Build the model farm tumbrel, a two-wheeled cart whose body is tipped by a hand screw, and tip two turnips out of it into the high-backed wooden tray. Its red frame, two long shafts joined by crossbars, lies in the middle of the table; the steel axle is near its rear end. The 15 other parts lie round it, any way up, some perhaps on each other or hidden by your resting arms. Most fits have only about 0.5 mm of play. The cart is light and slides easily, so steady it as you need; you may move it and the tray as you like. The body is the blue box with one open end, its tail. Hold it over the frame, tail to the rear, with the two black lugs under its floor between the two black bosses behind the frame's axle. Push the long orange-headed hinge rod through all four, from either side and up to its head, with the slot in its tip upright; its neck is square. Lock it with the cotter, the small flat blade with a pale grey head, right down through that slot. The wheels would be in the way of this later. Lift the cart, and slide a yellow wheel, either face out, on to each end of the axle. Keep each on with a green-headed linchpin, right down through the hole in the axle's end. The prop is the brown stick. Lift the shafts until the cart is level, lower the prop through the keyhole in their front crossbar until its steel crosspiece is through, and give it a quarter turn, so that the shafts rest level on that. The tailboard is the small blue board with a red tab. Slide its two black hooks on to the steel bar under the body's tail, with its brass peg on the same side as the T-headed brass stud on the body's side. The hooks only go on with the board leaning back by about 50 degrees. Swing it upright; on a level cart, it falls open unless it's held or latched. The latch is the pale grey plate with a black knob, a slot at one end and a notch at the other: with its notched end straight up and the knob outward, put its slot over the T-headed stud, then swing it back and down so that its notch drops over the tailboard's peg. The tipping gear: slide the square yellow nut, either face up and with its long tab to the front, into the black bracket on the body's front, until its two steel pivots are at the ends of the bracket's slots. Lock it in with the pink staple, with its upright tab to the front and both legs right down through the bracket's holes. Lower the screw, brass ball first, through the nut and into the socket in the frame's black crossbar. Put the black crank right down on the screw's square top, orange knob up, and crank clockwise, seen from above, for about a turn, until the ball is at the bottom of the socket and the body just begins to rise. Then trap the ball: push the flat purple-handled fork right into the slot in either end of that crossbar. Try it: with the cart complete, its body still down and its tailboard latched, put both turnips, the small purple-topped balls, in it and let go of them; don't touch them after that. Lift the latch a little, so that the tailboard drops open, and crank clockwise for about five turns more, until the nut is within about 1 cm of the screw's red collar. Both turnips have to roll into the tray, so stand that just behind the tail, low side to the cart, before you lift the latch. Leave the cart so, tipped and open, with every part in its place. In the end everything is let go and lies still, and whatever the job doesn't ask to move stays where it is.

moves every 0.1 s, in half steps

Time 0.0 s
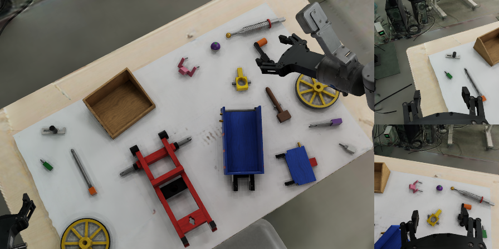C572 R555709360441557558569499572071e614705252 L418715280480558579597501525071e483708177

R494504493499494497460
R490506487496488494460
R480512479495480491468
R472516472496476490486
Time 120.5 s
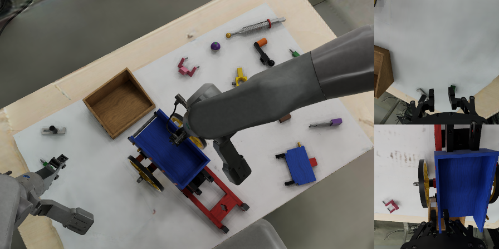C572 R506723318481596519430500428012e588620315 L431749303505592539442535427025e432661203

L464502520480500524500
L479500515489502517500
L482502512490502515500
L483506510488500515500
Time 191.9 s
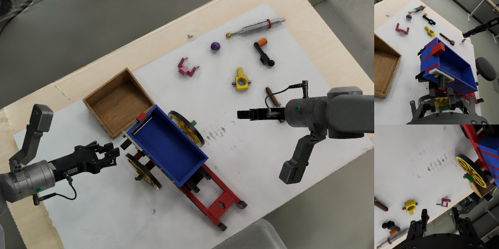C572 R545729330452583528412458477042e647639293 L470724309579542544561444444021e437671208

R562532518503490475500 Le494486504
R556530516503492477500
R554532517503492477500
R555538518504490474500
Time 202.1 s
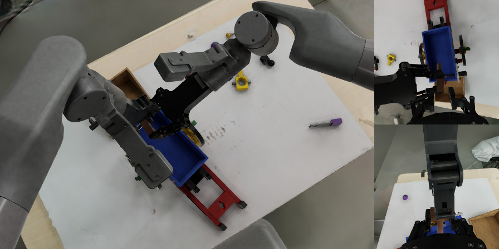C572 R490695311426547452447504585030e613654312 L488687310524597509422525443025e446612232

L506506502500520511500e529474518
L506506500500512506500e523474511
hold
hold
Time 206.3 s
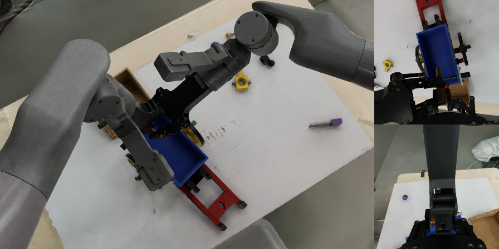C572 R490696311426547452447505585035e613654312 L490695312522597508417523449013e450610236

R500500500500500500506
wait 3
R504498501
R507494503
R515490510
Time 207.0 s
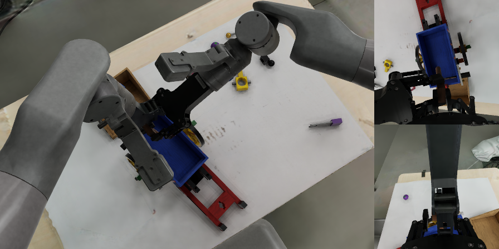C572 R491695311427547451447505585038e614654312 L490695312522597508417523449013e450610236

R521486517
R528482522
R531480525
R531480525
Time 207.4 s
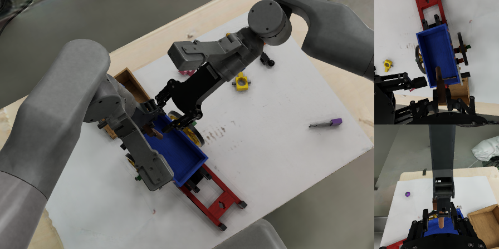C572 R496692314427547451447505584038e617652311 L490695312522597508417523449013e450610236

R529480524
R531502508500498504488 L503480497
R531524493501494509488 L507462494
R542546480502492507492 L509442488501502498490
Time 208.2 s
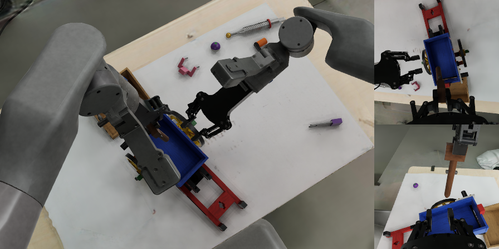C572 R511701310427541446439496579027e627654306 L494679306523597505417522449012e453600231

R552554478500494504500 L517440472496502500490
R535538484 L513460484e526458484
R535538484499498502500 L518468477497502501490e533452483
R543544478502496507500 L521464463493500506490
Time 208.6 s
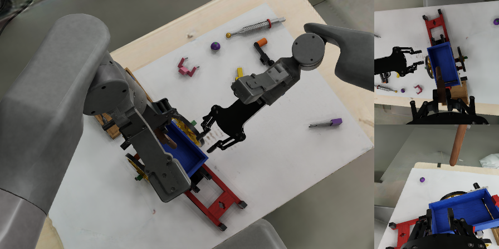C572 R519709305427538443437493577027e631656303 L498671301523597501417521449013e458592228

R553554476500494504500 L529458460493500506490
R536536486 L520472476
R534536485501498503500 L519488480499500504490e534464485
R540546479502496507500 L526498472498500506490e541460484
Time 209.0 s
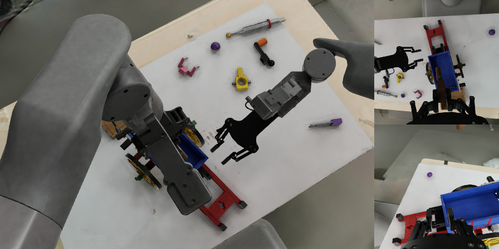C572 R526717301428536441434490574027e634657301 L503667295521598498416517448013e462586225

R551558475500496504500 L525498469496500509490
R535538484 L516498481
R532536485499498502500 L505498493499496502490
R539546479502496507500 L501498498500494500490
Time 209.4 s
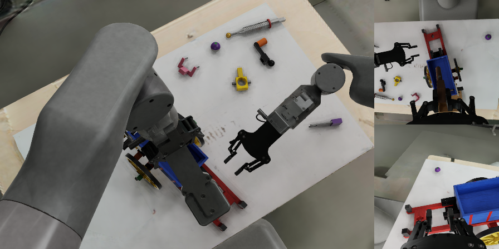C572 R534726297428534439432486572027e635659299 L506667292518598497417514446013e466583224

R546558471500496504500 L501498498499492502490e515488495
R530540480 Le515490495
R525540480500496504500 L510512491500498504490
R529548475501494509500 L523526481498498506490
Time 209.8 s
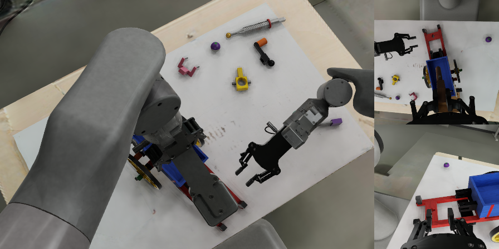C572 R540734293429531437431482570027e635662298 L507668291517598497419512443013e468581223

R539560468500494506500 L529530475496498509490
R525540480 L519518484499498508490
R516534483501498503500 L520532487502498507490
R512536481502496507500 L526552489501496509490
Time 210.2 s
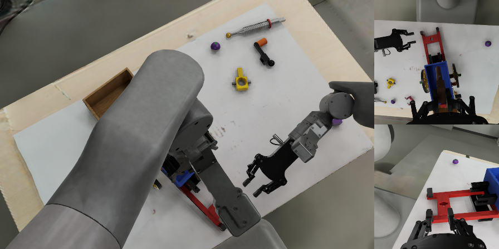C572 R545743288429528435429478567027e634666296 L512675288512599497420508440013e472580225

R515542474500496506500 L529564481498496510490e505516530
R511528483 L516540487500498506490e489520522
R505512493 L520544488499500502490
L517558496502498505490
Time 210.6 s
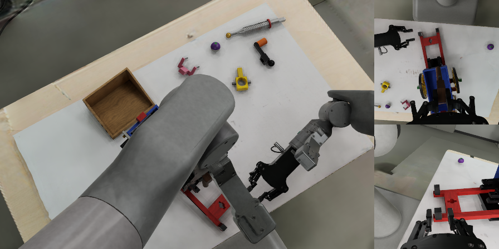C572 R546747285430527434429477566027e632670296 L516685286507600498421504439013e473583229

L520572488499498508490
Re503508493 L510544491498498506490e481534531
Re504510491 L507546492499498504490e467546534
L517556496501498498490
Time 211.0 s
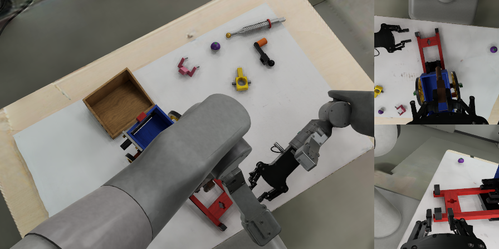C572 R546747285430527434429477566027e633671295 L518696286503600499422501437013e472589236

L516558491499500502490
L509546493e486540529
L504528495e473540519
L509522493
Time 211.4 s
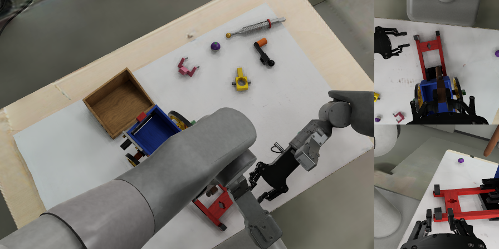C572 R546747285430527434429477567027e633671295 L520705285501600499423500437013e470596241

L505522498
L503524497502500501490
L501520496e478534513
L502516494e471540512
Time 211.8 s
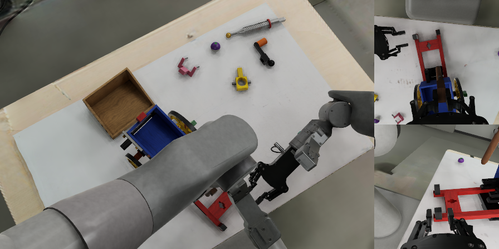C572 R546747285430527434429477567027e633671295 L520709285500600500423500437013e468599243

L509514493
L505512498
L503512499
L503512499e488526508
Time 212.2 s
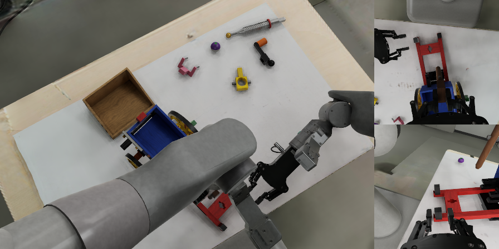C572 R546747285430527434429477567027e633671295 L520711284501600500422500437013e467603244

L500506500e486524507
L505502498
hold
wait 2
R494510500501500503500
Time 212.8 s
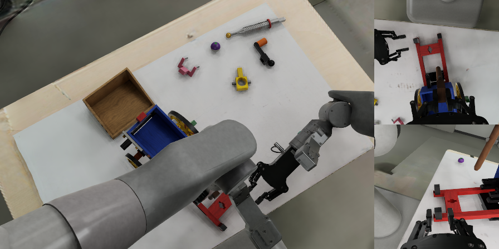C572 R546748285430527434429477566027e632671295 L521712284501600500423501437013e465605245

R488518497
R486520492
R485520490
R485518488502500501493
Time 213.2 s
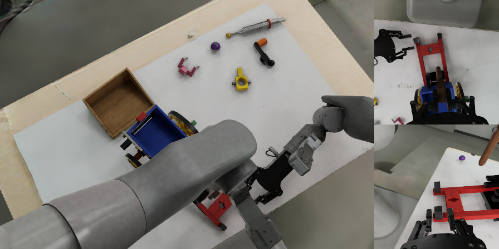C572 R544752284430527434429476566026e630674294 L521712284501600500423501437013e465605245

R487514489502500501493
R490510492499500502495
R491508494e499518487
R495506496e503514486
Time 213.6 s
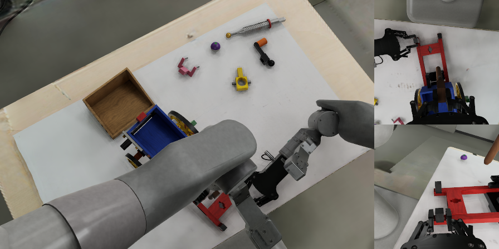C572 R542754282430527434429475566020e628677293 L521712284501600500423501437013e465605245

R497504497
R499502497500502500485
R498500499500502500485
R500498500500500500492
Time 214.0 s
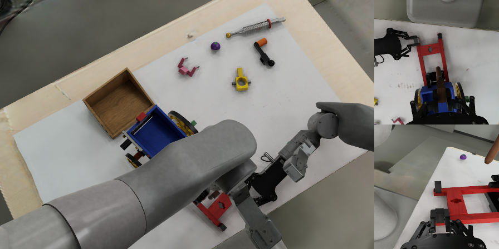C572 R541755282429527435429475566014e629678292 L521712284501600500423501437013e465605245

R502498501500500500492
R502498501500500500492
R485470500489506489490
R470442501478510480490
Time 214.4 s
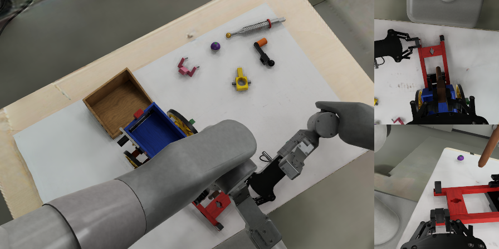C572 R539751282428526435431483570014e630676293 L521712284501600500423501437013e465605245

R464428505475510477490
R461428506475512477490
R477458504488506487490
R497486501
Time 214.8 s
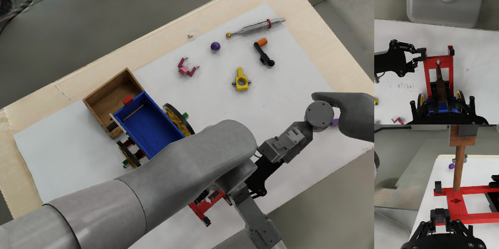C572 R533740283428527436434501575014e633670295 L521712284501600500423501437013e465605245

hold
hold
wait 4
L498500499499496502490
L498502499499494502490
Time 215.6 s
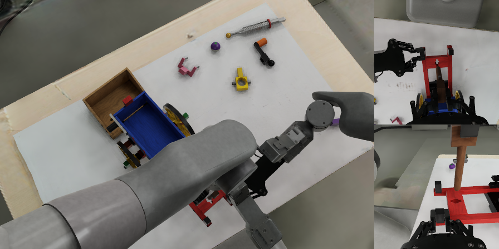C572 R533740283428527436434501575014e633670295 L520712284500600500424500435013e465606245

L500502500502494501490
L500502500502492501490
L499508497e488520504
L501512498e485524505
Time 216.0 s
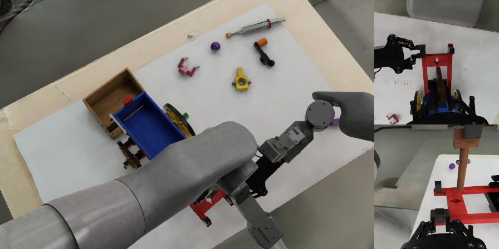C572 R533740283428527436434501575014e633670295 L520713285500600501426500432013e464607245

L504514495
L501512496
L501514498
L501516498
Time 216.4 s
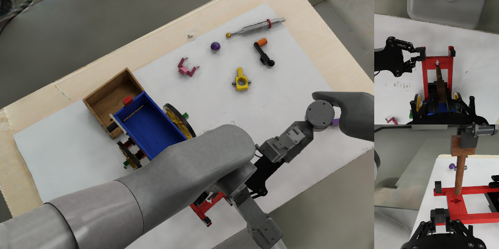C572 R533740283428527436434501575014e633670295 L520715284500600500426500432013e463610246

L501516498e493522506
L500514500e490524504
L503512499
L502510501
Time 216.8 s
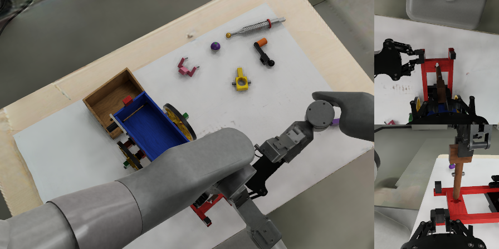C572 R533740283428527436434501575014e633670295 L520718284500600500426500432013e462613247

L499508502
L500510500
L500510500
L500508500
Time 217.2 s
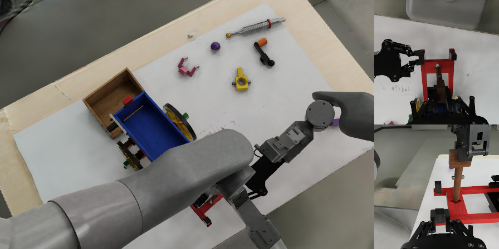C572 R533740283428527436434501575014e633670295 L520719284500600500426500432013e462614248

L499508502e493518502
L499512502e492522503
L503514499
L500512500
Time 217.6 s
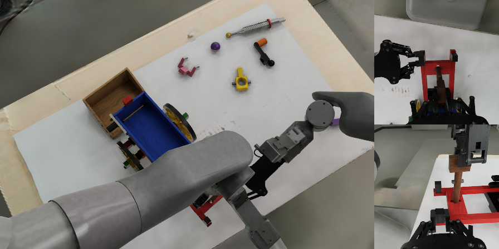C572 R533740283428527436434501575014e633670295 L520721284500600500426500432013e461617248

L500514500
L500516500
L500516500
L498514499e495520502
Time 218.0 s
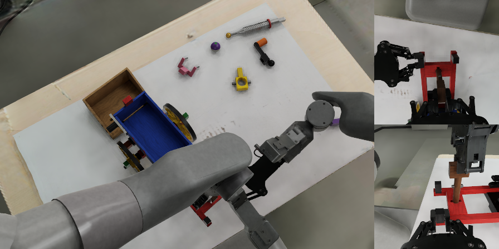C572 R533740283428527436434501575014e633670295 L520724284500600500426500433013e462619249

L500514500e493522502
L500514500
L500514500
L498514499
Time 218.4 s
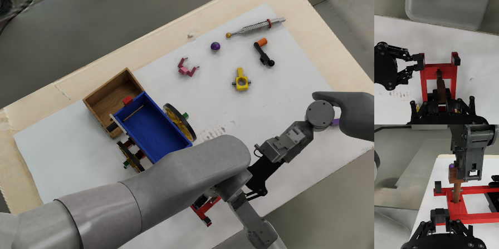C572 R533740283428527436434501575014e633670295 L520727284500600500426500432013e461622249

L500514500
L500514500
L500516500e495520502
L500516500e493522502
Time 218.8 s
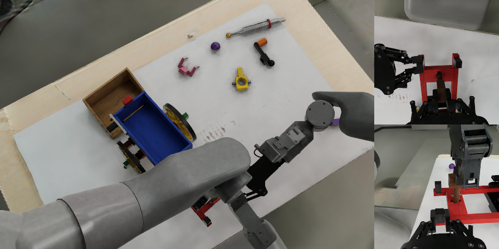C572 R533740283428527436434501575014e633670295 L521730284500600500426500433013e461625250

L501514498
L498512499
L498514499
L500516500
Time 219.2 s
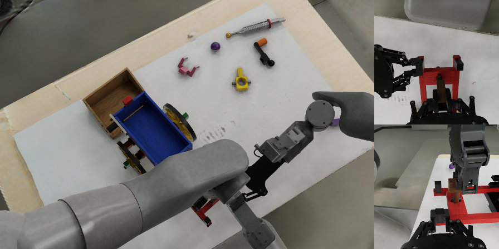C572 R533740283428527436434501575014e633670295 L521732284500600500426501432013e460627250

L500516500
L499514497e496520500
L499514497e494522500
L500500500
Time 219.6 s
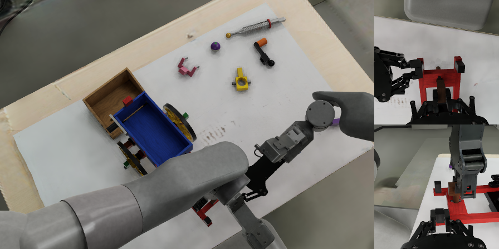C572 R533740283428527436434501575014e633670295 L521734284500600501426501433013e460630250

L500500500
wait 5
L500506500
L500512500
L498516499
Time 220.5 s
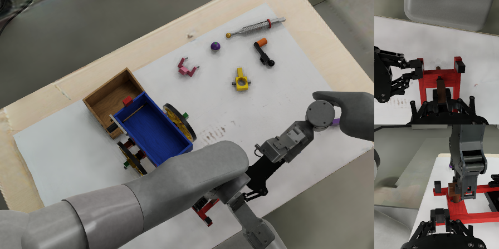C572 R533740283428528436434501575014e633670295 L521735284500600500426500432013e460630251

L500500500
L500500500
hold
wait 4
L500502500501502498490
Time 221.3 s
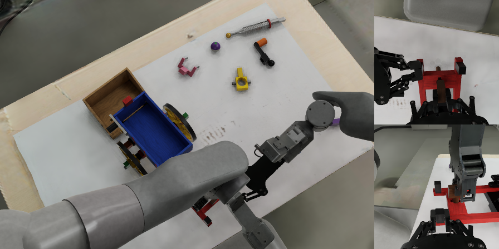C572 R533740283428527436434501575014e633670295 L521736284500600500426500432013e461631251

L500506500
L500510500
L500512500
L500510500
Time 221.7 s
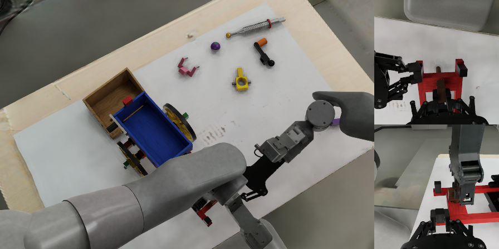C572 R533740283428527436434501575014e633670295 L521738284501600500426501433013e460632251

L500508500e496520499
L500508500e494520498
L500508500
L500506500
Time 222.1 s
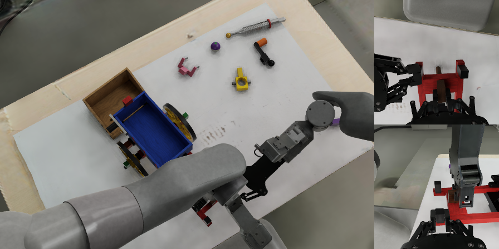C572 R533740283428527436434501575014e633670295 L521739284501600500426501433013e460634251

L500500500
hold
hold
hold
hold
hold
L500502500
L500504500
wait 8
L500502500500516500490
L500502500500530500490
L502502501500534500490
L502502501500536500490
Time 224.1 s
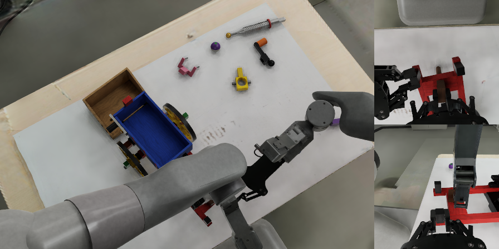C572 R533740283428527436434501575014e633670295 L521739284501600500413501450013e461633251

L502502501502536501490
L502502501502534501490e496510499
L502502501501534498490e493516497
L503502499499532497490
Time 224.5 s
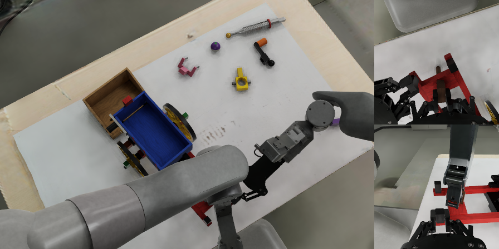C572 R533740283428527436434501575014e633670295 L521739285501600500403501475013e461634251

L503502499501532498490
L503502499500534500490
L503502499500536500490
L503502499500534500490e494522498
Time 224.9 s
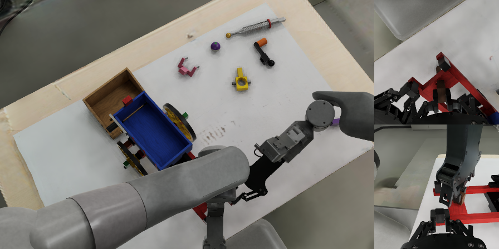C572 R533740283428527436434501575014e633670295 L521739285501600500400501501013e462633251

L503502499500534500490e489530496
L505502498499532497490
L504502500499532497490
L503502497501534498490
